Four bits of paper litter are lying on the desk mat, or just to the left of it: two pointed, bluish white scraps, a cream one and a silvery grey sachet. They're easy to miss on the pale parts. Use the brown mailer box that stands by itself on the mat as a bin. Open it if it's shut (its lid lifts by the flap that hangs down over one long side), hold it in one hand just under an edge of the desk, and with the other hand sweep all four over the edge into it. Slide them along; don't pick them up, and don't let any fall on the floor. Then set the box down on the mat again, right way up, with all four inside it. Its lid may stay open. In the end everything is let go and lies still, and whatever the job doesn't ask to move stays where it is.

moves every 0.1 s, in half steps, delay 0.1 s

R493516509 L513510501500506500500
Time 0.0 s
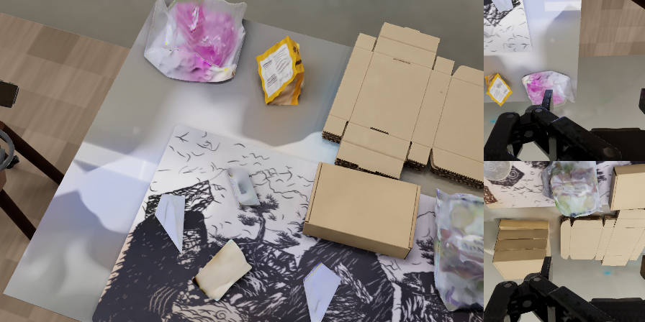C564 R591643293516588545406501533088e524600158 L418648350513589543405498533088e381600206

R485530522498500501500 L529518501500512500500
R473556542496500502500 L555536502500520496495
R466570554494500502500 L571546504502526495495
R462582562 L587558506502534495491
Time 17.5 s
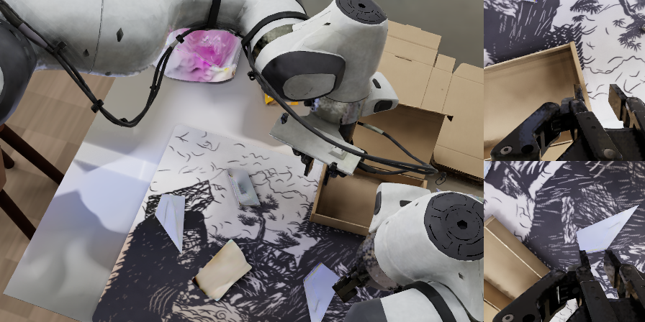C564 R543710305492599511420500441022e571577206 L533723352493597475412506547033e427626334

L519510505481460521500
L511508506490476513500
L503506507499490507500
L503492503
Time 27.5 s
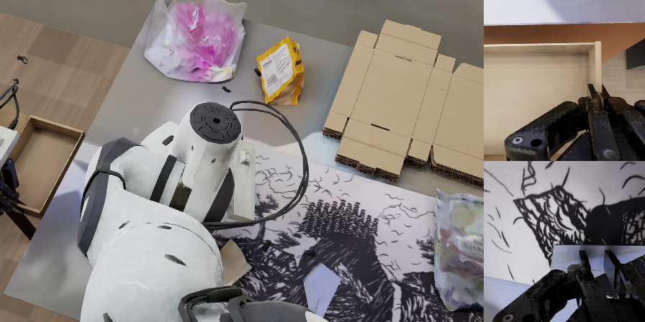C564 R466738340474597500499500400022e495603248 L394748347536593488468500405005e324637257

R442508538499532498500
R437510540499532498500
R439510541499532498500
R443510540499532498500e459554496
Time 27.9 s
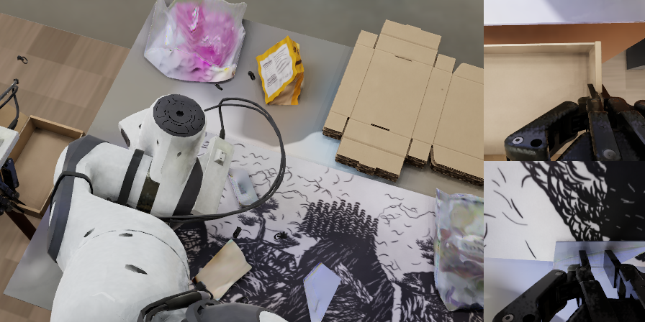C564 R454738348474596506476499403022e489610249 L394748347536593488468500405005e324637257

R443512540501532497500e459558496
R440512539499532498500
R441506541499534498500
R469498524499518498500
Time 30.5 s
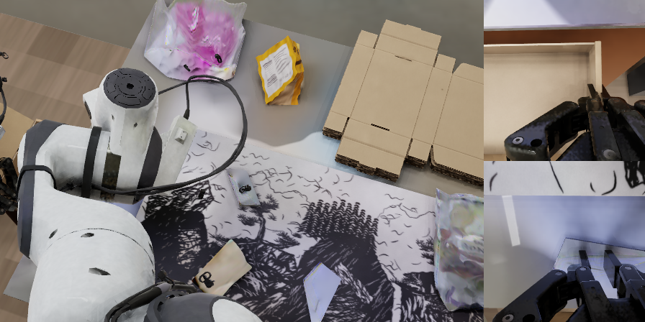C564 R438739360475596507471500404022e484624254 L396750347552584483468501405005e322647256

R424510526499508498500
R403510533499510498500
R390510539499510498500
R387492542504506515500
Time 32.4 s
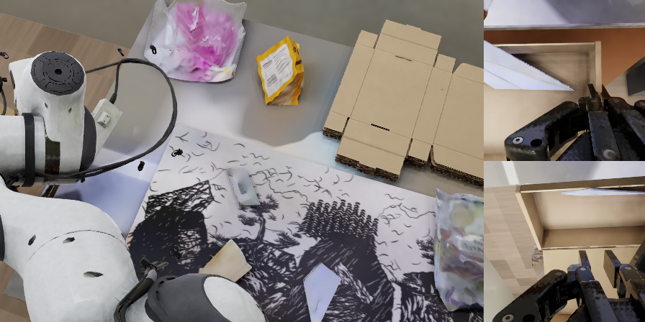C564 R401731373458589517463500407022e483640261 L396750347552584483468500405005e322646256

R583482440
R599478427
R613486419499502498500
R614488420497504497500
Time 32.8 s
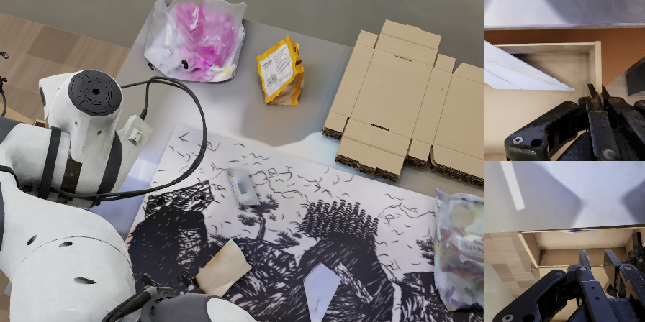C564 R418728361458589516463500407022e484622252 L396750347552584483468500405005e322646256

R613494423494510492500
R613496423493516490500e518434436
R610498422494518487506e515446435
R609502420494518487506
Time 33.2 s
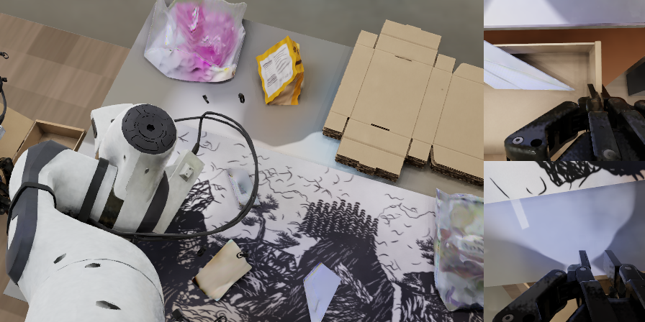C564 R441727345465592516455498411023e490604241 L396750347552584483468500405005e322646256

R611502424493516488507
R614500427491516489500
R612498426493518488500
R610500422493518488500e537458454
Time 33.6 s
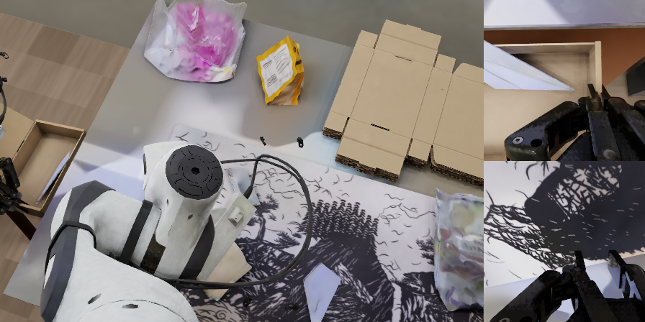C564 R465728329475596514444498417031e497594232 L396750347552584483468500405005e322646256

R608502423492516486505e537462456
R610500427493516488505
R608498427493518488506
R611498424493518490500
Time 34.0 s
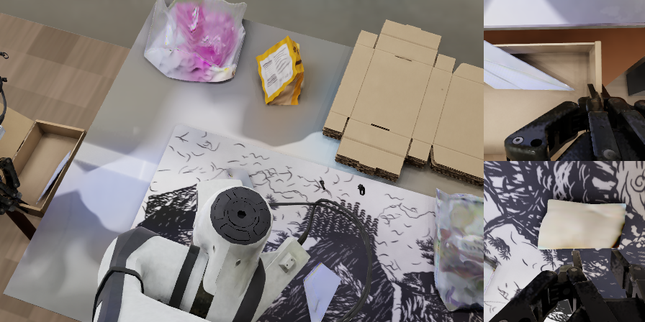C564 R488729313486598511434499425036e505586224 L396750347552584483468500405005e322646256

R562498458497510493500
R513496490e503498488
R488494514e483508492
R498498505
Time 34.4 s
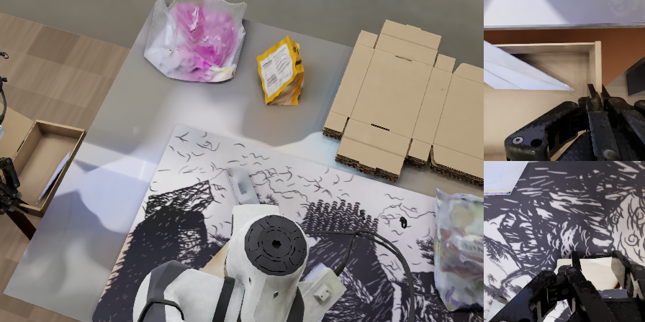C564 R499729305490599510430500429038e513582222 L396750347552584483468500405005e322646256

R502498504
R500496504
R497498503
hold
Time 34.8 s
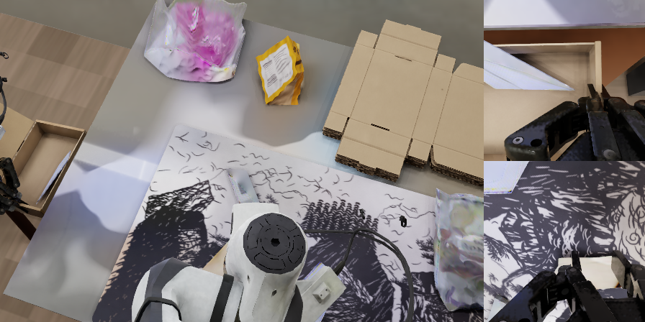C564 R499729306490599510430500429038e512582221 L396750347552584483468500405005e322646256

hold
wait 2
R503512497490498491500
R506526493481496482500
R508532494479496476500
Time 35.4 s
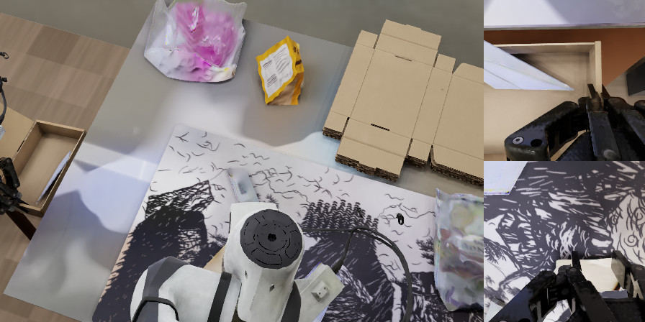C564 R499730305491599508430499428038e511583221 L396750347552584483468500405005e322646256

R504530494482496477500
R503524497489498490500
R502522504
R499516507
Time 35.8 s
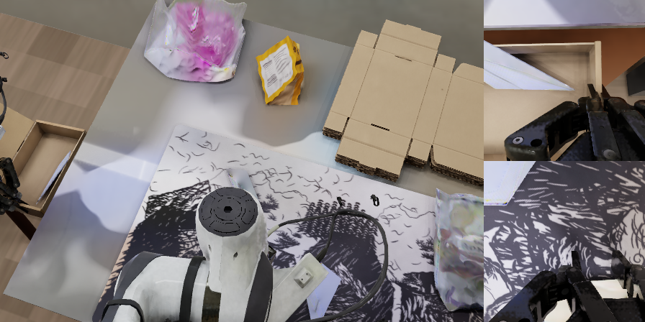C564 R500737303505600495432500427038e496592220 L396750347552584483468500405005e322646256

R496512506
R485504515
R480504519
R468502531499504498500
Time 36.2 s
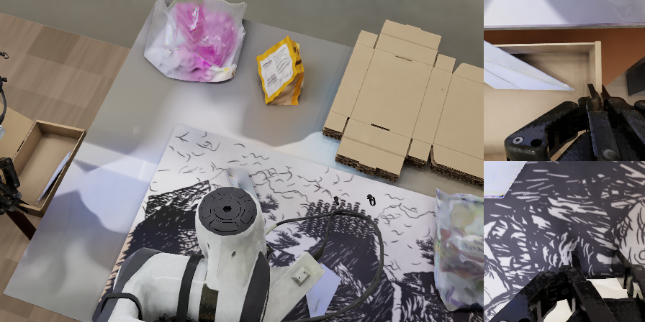C564 R498739305505600495432499426038e494594223 L396750347552584483468500405005e322646256

R462502538499506498500
R456500545
R457500547500504500500
R457500547
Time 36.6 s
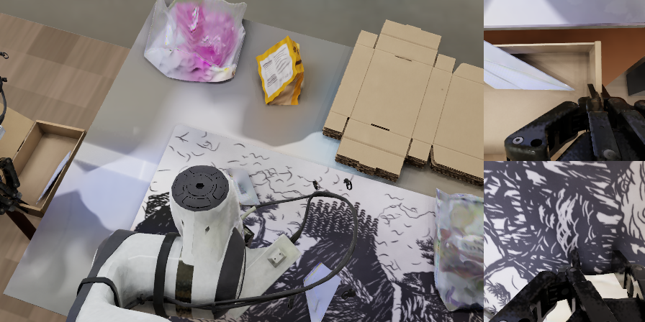C564 R490739313505600495430500429038e490599225 L396750347552584483468500405005e322646256

R457502547
R454502546499496498500
R455502548
R455500548499494498500
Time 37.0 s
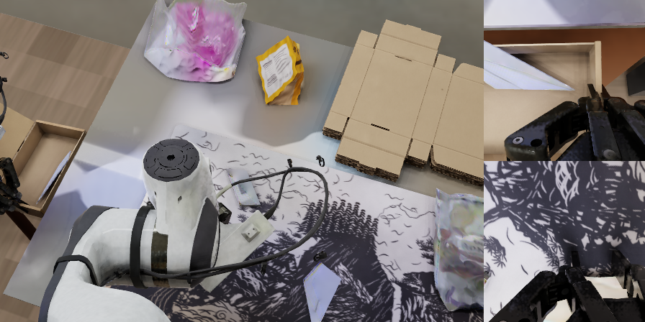C564 R480739322505600495430500428038e486605229 L396750347552584483468500405005e322646256

R457500547500492500500
R454500546500488500500
R454500544500486500500e483536522
R452500545499484498500e483538522
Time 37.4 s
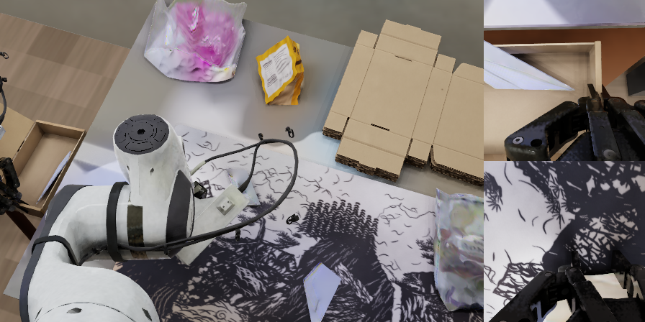C564 R472739330505600495435499424038e483610234 L396750347552584483468500405005e322646256

R449500544499484498500
R450500541500482500500
R452500540500480500500
R460500533500484500500
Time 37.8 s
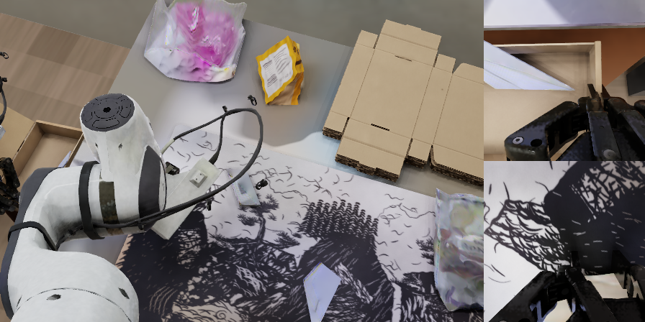C564 R460739340506600496446499416038e480617239 L396750347552584483468500405005e322646256

R464500527499488498500
R471500519500492500500
R473500518
R477502517502496499500
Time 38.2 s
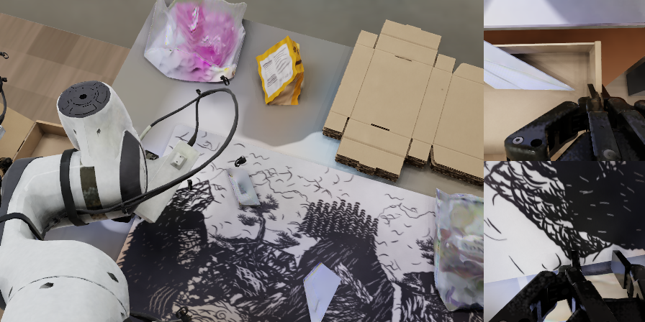C564 R453739344506600496453499412038e479622243 L396750347552584483468500405005e322646256

R475502517
R474504516499494498500
R474506516
R475506517500496500500
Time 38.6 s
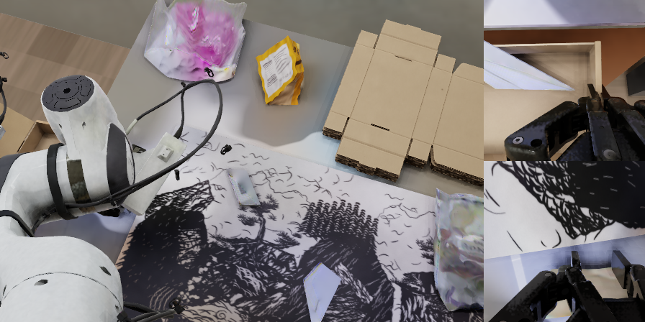C564 R448739347506600497456500410038e479624245 L396750347552584483468500405005e322646256

R474506516502496499500
R473506514502494499500
R473506514
R485496511502498504500
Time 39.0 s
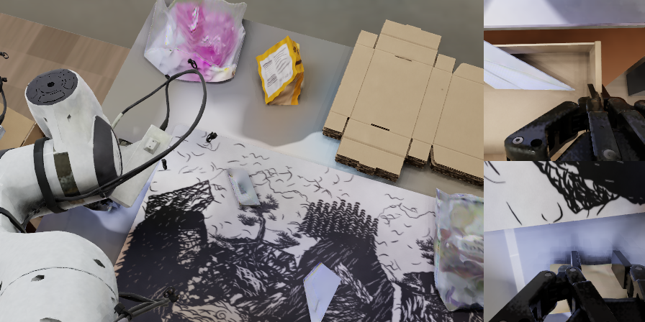C564 R442739350506600497460500409038e479628247 L396750347552584483468500405005e322646256

R496486506502500506500
R512474497506498515500
R520464491509494520500
R528462488510494524500
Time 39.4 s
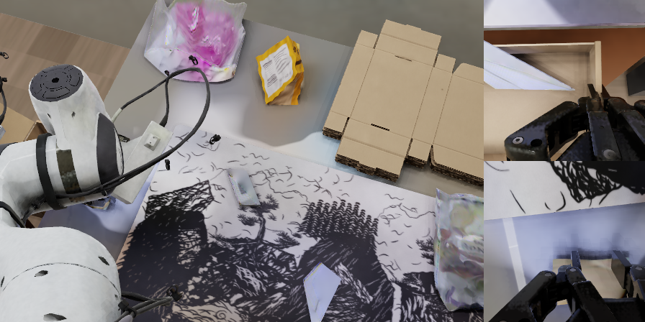C564 R441736351499600500461499408038e480625247 L396750347552584483468500405005e322646256

R526466489509494522500
R515480496506496513500
R507494497
R496502502e491508495
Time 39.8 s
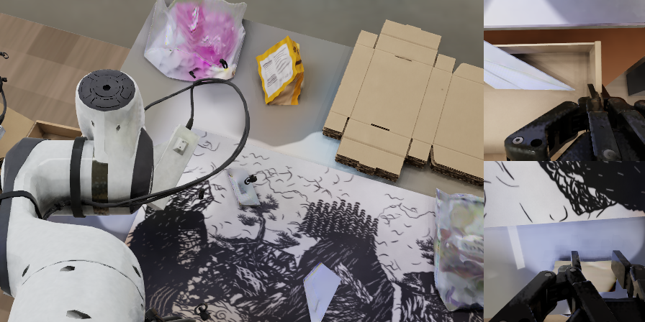C564 R446730349487599504464499407038e484614243 L396750347552584483468500405005e322646256

Re493508494
hold
R501496502
hold
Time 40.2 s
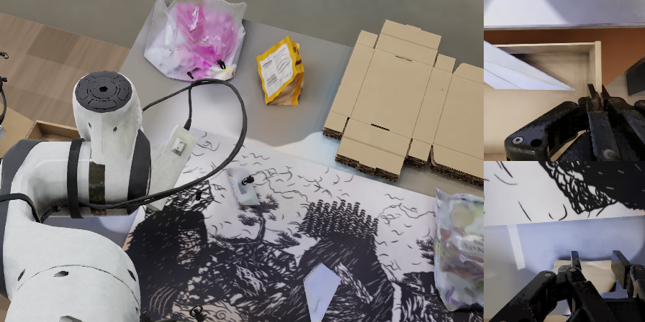C564 R445730349487599504464499407038e483615243 L396750347552584483468500405005e322646256

hold
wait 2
R502512499497502488500
R504524500492502477500
R502532504490504472500
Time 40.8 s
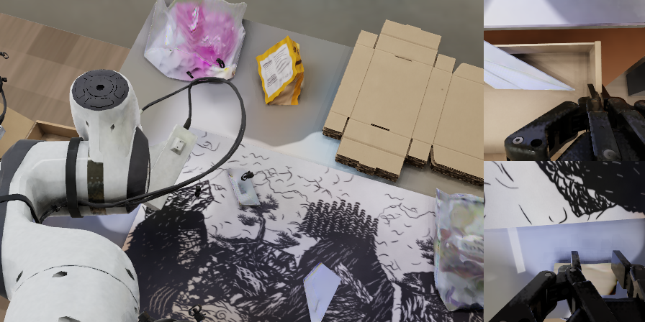C564 R446731349492600503464500407038e482616243 L396750347552584483468500405005e322646256

R501532506489504474500
R501524506494502485500
R496520506
R494516502
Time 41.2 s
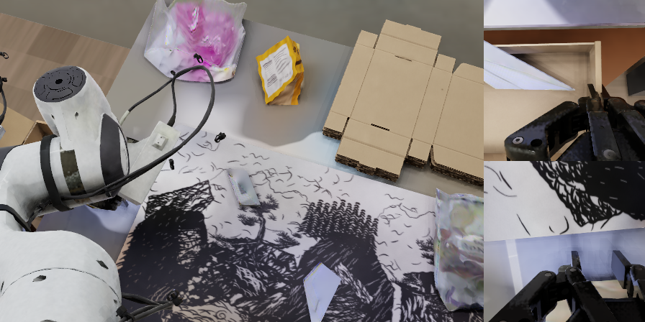C564 R446737349507600497462500407038e479626246 L396750347552584483468500405005e322646256

R493512503
R481508511
R470506515
R455504522
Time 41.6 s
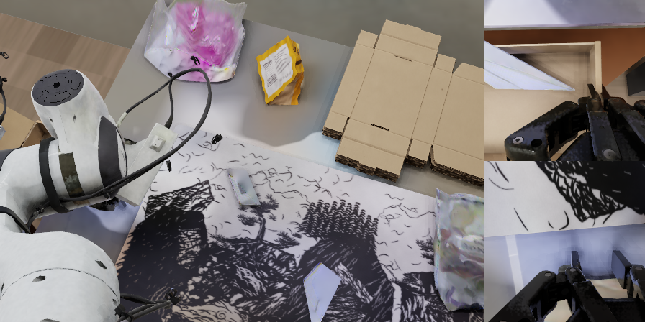C564 R444739350507600497462500407038e478628248 L396750347552584483468500405005e322646256

R449502528500498500500
R446504532500496500500
R447506534498496501500
R446506532498496501500
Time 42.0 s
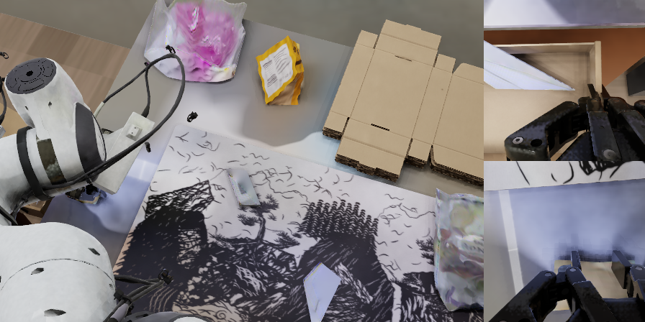C564 R434739355507600498464500407038e479636253 L396750347552584483468500405005e322646256

R444506533
R444506533500496500500
R444506533
R466494521501498508500
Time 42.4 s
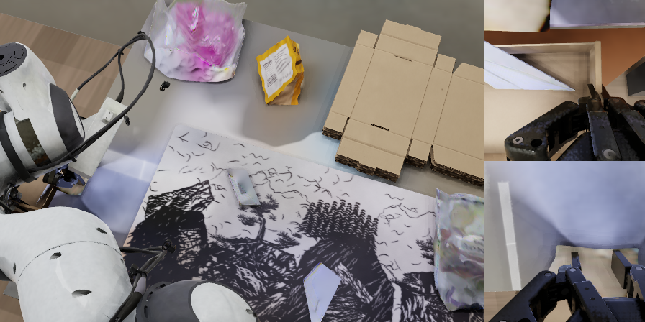C564 R423739361507600498467500406038e483646263 L396750347552584483468500405005e322646256

R484482509504500515500e488472483
R497464497506500519500
R501452487507500517500
R505474496505500511500
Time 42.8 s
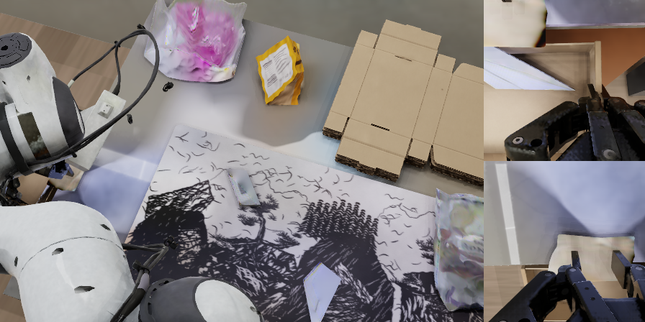C564 R420735364498600500468500405038e483645263 L396750347552584483468500405005e322646256

R507496501
R499508503
R494504502
hold
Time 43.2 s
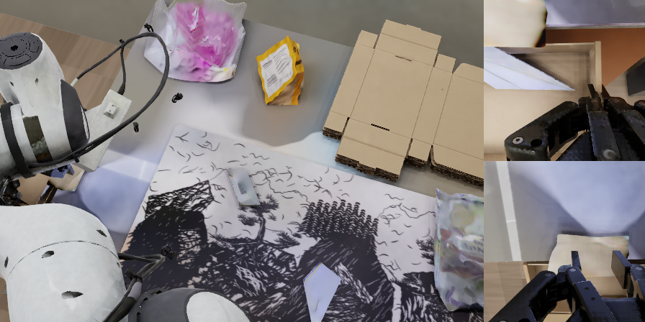C564 R421732363494600502468500405038e482639259 L396750347552584483468500405005e322646256

hold
hold
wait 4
R520510491497502493500
R539518485494504485500
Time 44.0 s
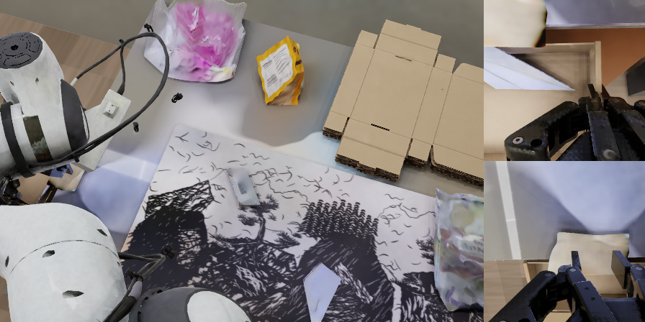C564 R421732363494600502467500405038e482639259 L396750347552584483468500405005e322646256

R554524479493506479500
R551520478494506481500
R530520485497502488500
R509522496
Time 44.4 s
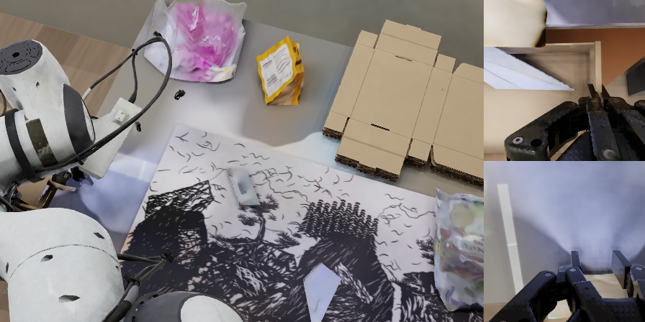C564 R430737359506600497464499407038e481640258 L396750347552584483468500405005e322646256

R497516503
R494512502
R485502506
R478500509
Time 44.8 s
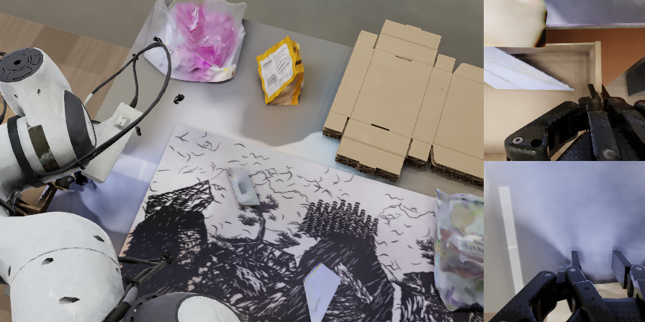C564 R430740359506600498464500407038e481643259 L396750347552584483468500405005e322646256

R470500511
R469500513499496498500
R464500513
R462500514499496498500
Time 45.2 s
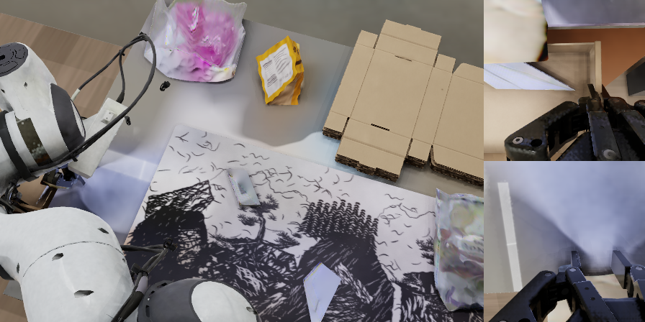C564 R423740362506600498466500406038e484648264 L396750347552584483468500405005e322646256

R476490510501496508500
R500500500500500500500
R500500500500500500500
R505506502
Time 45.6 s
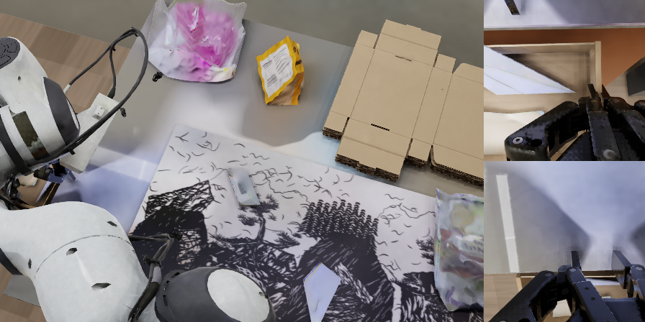C564 R420739363505600498467500406038e486653268 L396750347552584483468500405005e322646256

R504498509
R501498497
R498498496
R504500500
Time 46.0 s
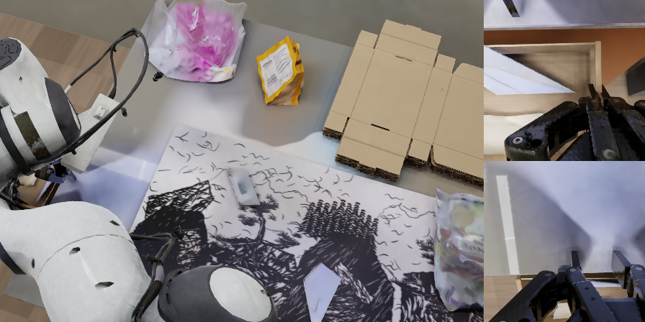C564 R420740363504600498467499406038e487653268 L396750347552584483468500405005e322646256

R505500502
hold
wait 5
R515474494
R529446487
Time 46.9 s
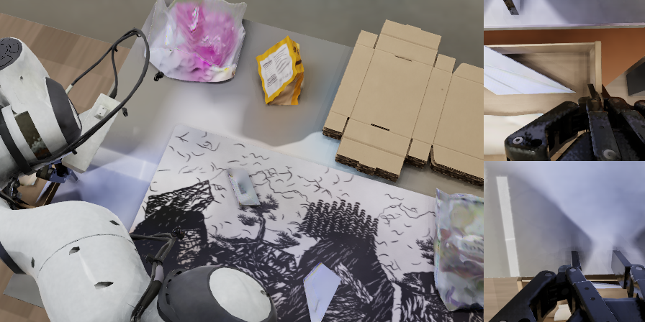C564 R421739363505600498467499406038e486651267 L396750347552584483468500405005e322646256

R556444469
R553474466
R578496460
R597490452
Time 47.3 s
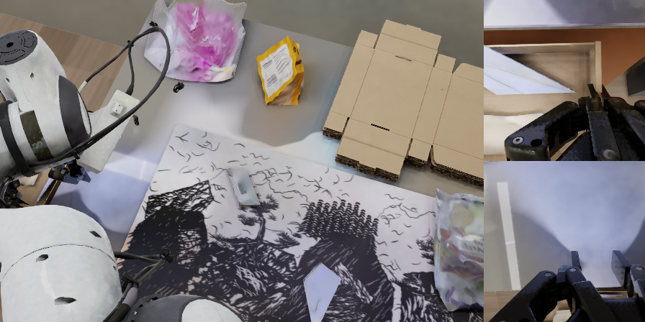C564 R431731358505600497467499406038e481634255 L396750347552584483468500405005e322646256

R620476435
R620480431502500504500
R616492435504500505500
R617498439505498511500e521430437
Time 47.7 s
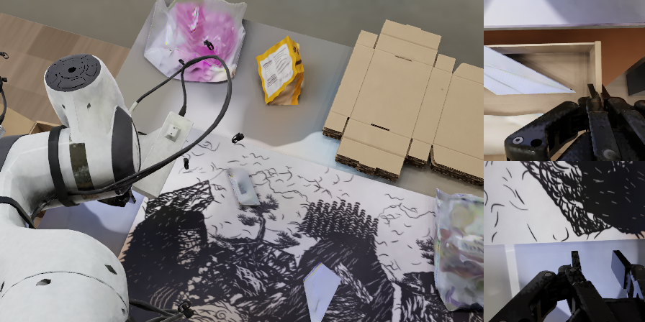C564 R451728347505600497467499406038e481618242 L396750347552584483468500405005e322646256

R617496439506498513500e533430445
R617498439506498515494
R615500438506498513494
R615500439506498515493
